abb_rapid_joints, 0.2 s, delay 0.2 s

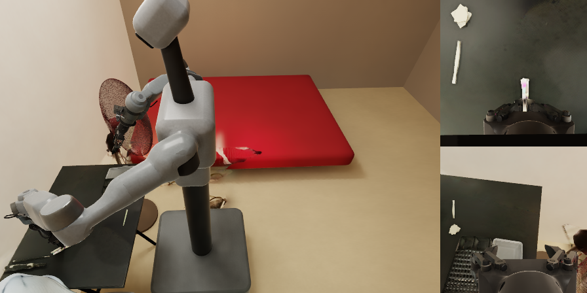R joints -40 20 -9 137 114 -34 66, 407 -200 167, 55 11 -83, 18 -98 -2, 89. L joints -23 -55 84 -69 9 -18 62, 550 247 28, -1 3 -100, -58 82 3, 9. Camera -95 801 1113, -3 -72 -69, -100 4 0
T_ROB_R: MoveAbsJ [-40.3,20.2,-9.3,137.2,114.5,-34.3,65.7], vmax, fine, tool0;
T_ROB_R: g_MoveTo 89.4;
T_ROB_L: MoveAbsJ [-23.1,-55.1,83.5,-69.3,8.7,-17.9,61.9], vmax, fine, tool0;
T_ROB_L: g_MoveTo 8.8;

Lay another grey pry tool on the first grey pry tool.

T_ROB_L: MoveAbsJ [-22.7,-54.8,83.8,-69.3,9.0,-17.7,61.7], vmax, fine, tool0;
T_ROB_L: g_MoveTo 3.1;
